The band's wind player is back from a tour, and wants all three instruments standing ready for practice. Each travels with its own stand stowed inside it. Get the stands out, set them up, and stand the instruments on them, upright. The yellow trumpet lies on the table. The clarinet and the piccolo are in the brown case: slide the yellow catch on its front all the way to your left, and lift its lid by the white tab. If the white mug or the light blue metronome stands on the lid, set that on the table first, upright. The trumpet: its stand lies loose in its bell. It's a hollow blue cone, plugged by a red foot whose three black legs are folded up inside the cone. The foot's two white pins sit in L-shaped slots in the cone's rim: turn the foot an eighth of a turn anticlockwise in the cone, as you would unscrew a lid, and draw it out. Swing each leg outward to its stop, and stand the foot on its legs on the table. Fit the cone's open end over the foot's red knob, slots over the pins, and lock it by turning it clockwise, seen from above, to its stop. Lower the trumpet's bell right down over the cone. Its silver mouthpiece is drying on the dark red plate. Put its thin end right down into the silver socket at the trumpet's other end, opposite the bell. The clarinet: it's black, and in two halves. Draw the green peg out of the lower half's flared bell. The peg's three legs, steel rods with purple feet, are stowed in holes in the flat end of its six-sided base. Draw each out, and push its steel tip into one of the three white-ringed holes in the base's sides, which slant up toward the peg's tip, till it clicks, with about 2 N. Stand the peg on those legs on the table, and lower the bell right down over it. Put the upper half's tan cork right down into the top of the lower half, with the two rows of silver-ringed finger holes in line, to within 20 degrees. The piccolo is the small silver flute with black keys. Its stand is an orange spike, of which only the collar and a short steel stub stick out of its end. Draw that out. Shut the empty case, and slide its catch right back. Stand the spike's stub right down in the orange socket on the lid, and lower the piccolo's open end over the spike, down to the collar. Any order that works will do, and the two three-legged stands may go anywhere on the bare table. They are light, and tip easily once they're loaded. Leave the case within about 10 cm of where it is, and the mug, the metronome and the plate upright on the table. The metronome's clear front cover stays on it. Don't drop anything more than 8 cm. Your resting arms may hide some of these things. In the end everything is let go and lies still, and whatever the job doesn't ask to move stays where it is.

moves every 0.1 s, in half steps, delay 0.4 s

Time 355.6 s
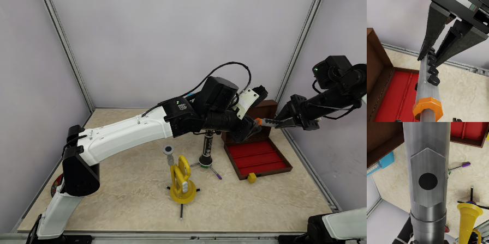C540 R575589360453581537510546412020 L552579348584543534537499407036

L498472499504502495500
L500474500504502495500
L500482500
L500492500
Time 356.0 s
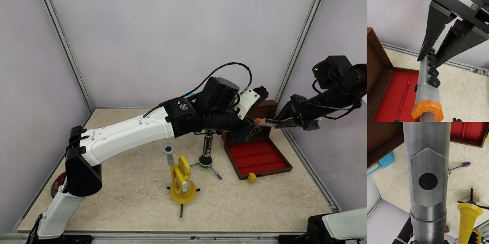C540 R575589360453581537510546412020 L553579348584543534537499407036

hold
L500504500
hold
hold
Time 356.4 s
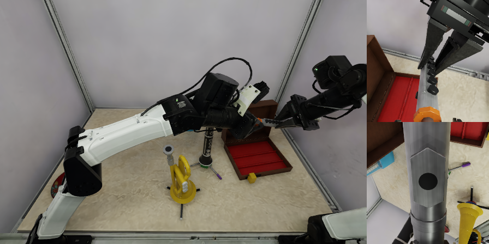C540 R575589360453581537510546412020 L553575348585540534537500407036

hold
hold
hold
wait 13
L499498502500500500470
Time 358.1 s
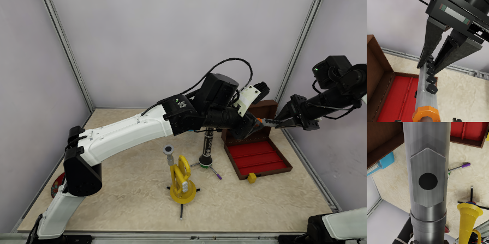C540 R575589360454581537510546412020 L553576348585540533536500407036

L499498502500500500470
L500498500500500500482
hold
hold
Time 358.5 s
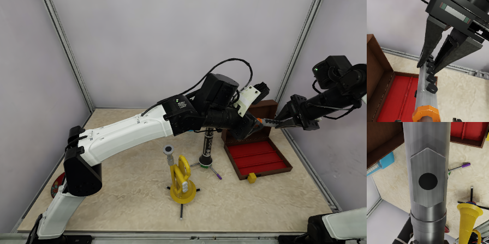C540 R575589360454581537510546412020 L553576348585541533536500407025

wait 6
R511504506 L492494497
R522508509 L483490494
R537516516 L472486491
R548520520 L459480484
R555526525501498503490 L440472478
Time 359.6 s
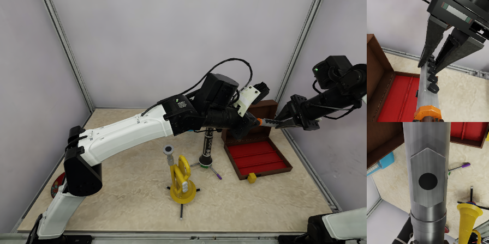C540 R575589360454581537510546412020 L553576348585541533537500407010

R556528527 L429466474
R541536516498490499490 L432470475
R523544506496484494490 L443468481
R502562482492478487490 L460466487
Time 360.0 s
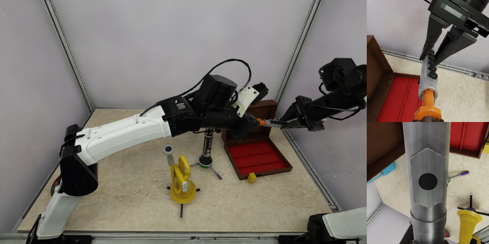C540 R583592362456581538509546412020 L550575347586540533536500407010

R491578465487474481490 L472468491
R491572463488478479490 L479472493
R495568458490476473490 L481474494
R502566456491478470490 L480472496
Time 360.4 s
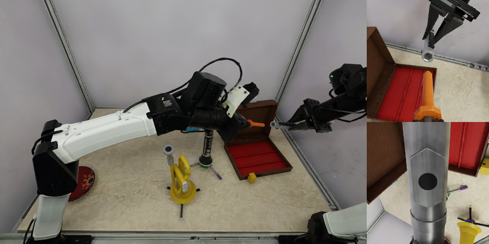C540 R590598363458583537511545411020 L544574344584543533536500407010

R506564458491478470490 L480472496
R507570454487478468490 L483472494502500494500
R511574453488478466490 L489474496502500494500
R513568456489480469490 L496484499
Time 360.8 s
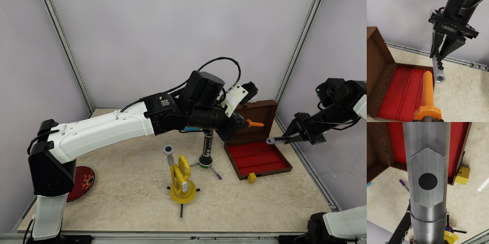C540 R588609358463589527524537410020 L543575344584543533536500407010

R514570452487478468490 L502496501
R518570453487476468490 L506506502
R516564457489478471490 L508508503
R518568451487476470490 L508508503
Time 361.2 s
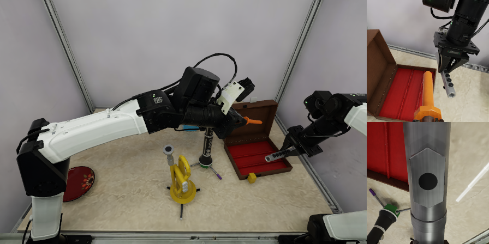C540 R588621350473595517538527412020 L540570343585541533536500407010

R521568450487474468490 L506508502
R520560452489476471490 L506510502
R523564451487476468490 L506510502
R525566451487476468490 L504510501
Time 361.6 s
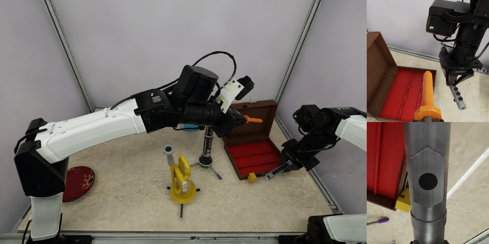C540 R588629345481598511548519414020 L540570343585540533536500407010

R523552463490480473490 L504510501
R522554473492486480490 L504510501
R519550487496492486490 L504510501
R516548491496494488490 L504510501
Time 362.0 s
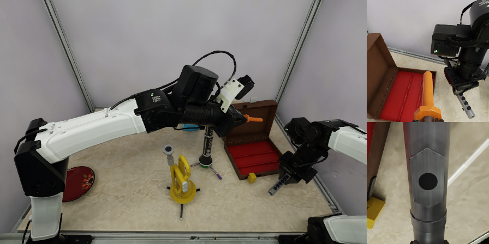C540 R590641337492600504560508421020 L540569343586540533536500407010

R514546490495496490490 L504510501
R511540493495496490490 L504508501
R511534491495496490490 L502504501
R512524489492496491490
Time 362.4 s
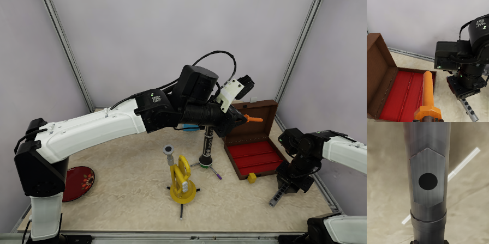C540 R591648335497600502564504423020 L540569343585540533536500407010

R512512489492496491490 L498496499
R513516487491496491490 L498496499
R512522483489496490490 L498496499
R513528481489496490490 L498496499
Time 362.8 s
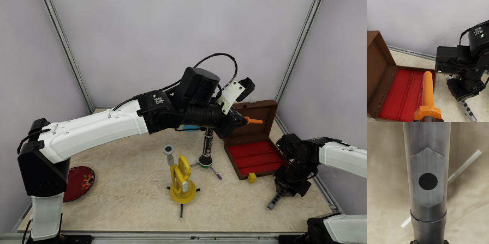C540 R591653335497600504564505423020 L541571343585541533536500407010

R513524479489496490490 L498496499
R513522481491496491490 L498496499
R512522483491496491490 L498496499
R512526483491496491490 L497496501
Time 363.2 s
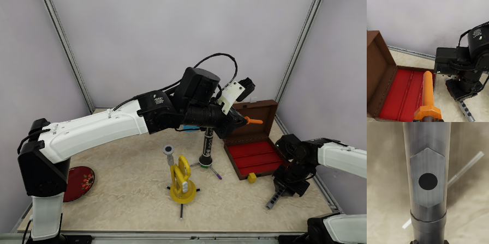C540 R591654336497600505564505424020 L541571343585541533536500407010

R513522481489496490490 L498496499
R513516481489496490490 L498496499
R512510483491496491490 L499496497
R513510481489496490490
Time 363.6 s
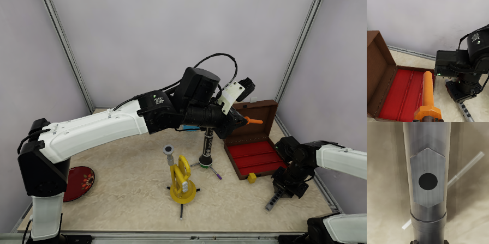C540 R591657336497600505564506424020 L541571343585541533536500407010

R513508479489496490490
R513508479489496490490 L497496501
R513508479491498491490 L497496501
R511504480492498493490
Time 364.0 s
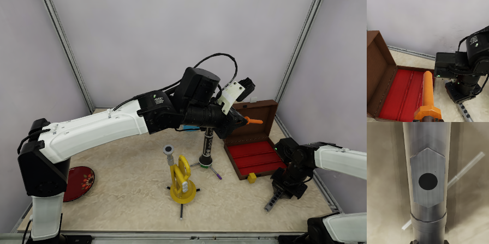C540 R590658337497600505564506424020 L541571343585541533536500407010

R508504484493498496490
R504500489494500498490
R502500494
hold
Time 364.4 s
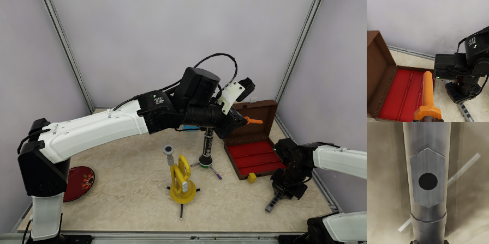C540 R592659335500600503565502424020 L541571343585541533536500407010

hold
hold
hold
hold
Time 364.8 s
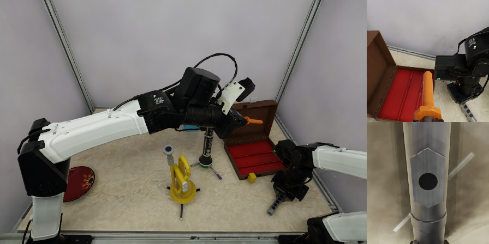C540 R592659334501600500566499425020 L541571343585541533536500407010

hold
hold
R499500502500500500515
R499500502500500500515
R499500502500500500513
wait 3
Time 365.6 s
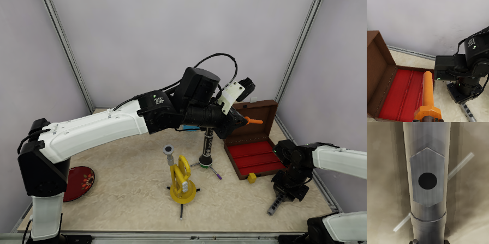C540 R592659334501600500566499425033 L541571343585541533536500407010

R500464500
R501432498
R498396506504498501500
R498378512506494500500
R497386527509482497500
R497402539513472494500
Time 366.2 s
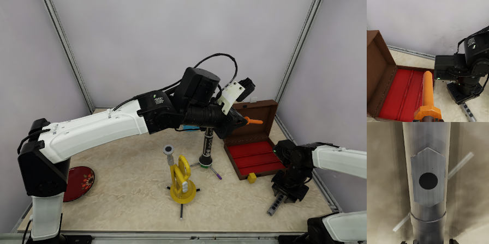C540 R592657333502600499566498425034 L541571343585541533536500407010

R497418554516464489500
R497430565519458487500
R496432575523454487500
R497432579525454487500
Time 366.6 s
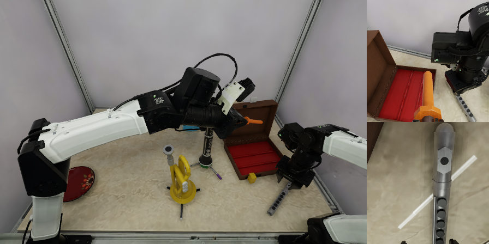C540 R591640339501600506568504427034 L541571343585541533536500407010

R495428585530454487500
R496428587530454487500
R496428589532454487500
R494426595534454488500
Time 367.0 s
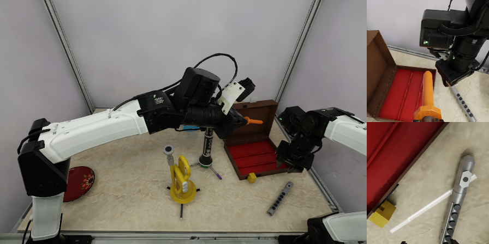C540 R590629349503599515580507441034 L541571343585541533536500407010

R492422599535452489500
R491420602537452489500
R492418605537454489500
R491418604539452492500
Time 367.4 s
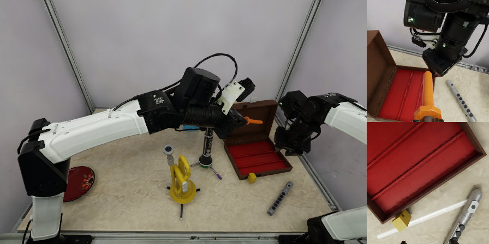C540 R588618361502596528593509463034 L541571343585541533536500407010

R486416605539452492500
R484414606540450494500
R480414603537452496520
R479418601537454496520
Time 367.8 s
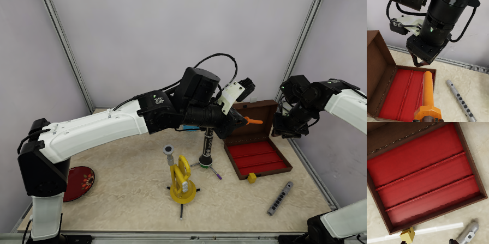C540 R586608374500592540599507485034 L541571343585541533536500407010

R478436592530464497513
R477452583525474502500
R476466591518484504500
R477472600515490505500
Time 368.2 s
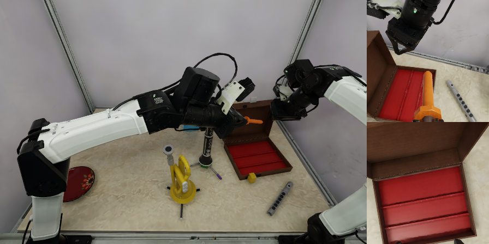C540 R585598387495586551600503506053 L541571343585541533536500407010

R478474598515494505500
R480480584513494506500
R484480566513496506500
R485476556513496506500
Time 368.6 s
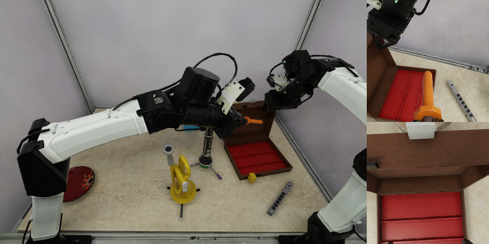C540 R583595398491584554599500515054 L541571343585541533536500407010

R488476549511496506500
R488478542511496506500
R489478532511498506500
R491482527509498505500
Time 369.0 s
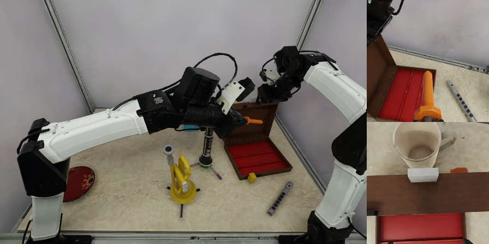C540 R581596409491583555599500516054 L541571343585541533536500407010

R491478527511498506500
R489478532511498506500
R489480532511498506500
R490480530511498506500
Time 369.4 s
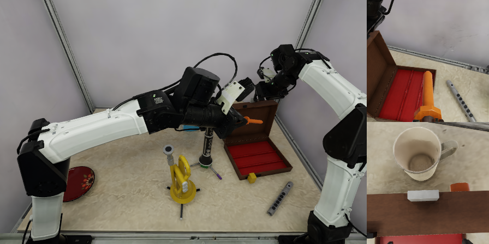C540 R580596413491583555599500516054 L541571343585541533536500407010

R492480525511498506500
R492478518511498506500
R493476515511498506500
R493476515511498506500
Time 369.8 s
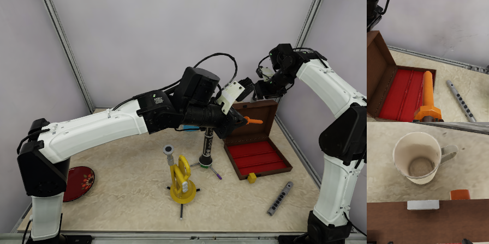C540 R580596415491583555599500516054 L541571343585541533536500407010

R493476515511498506500
R493476515511498506500
R493478515511498506500
R494482513509498505500
R496488511507498504500
R499490508
